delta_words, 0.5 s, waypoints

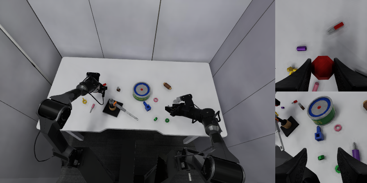R 203 766 336, -56 67 49, 82 37 43, 49. L -253 846 494, -16 91 37, 99 15 6, 34. Camera 936, 2 87 49, 100 -2 0

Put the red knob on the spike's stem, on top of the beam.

R right 0 open 1 L right 38 up 52 near 42 tipnear 9 cw 36 tipright 2 close 34
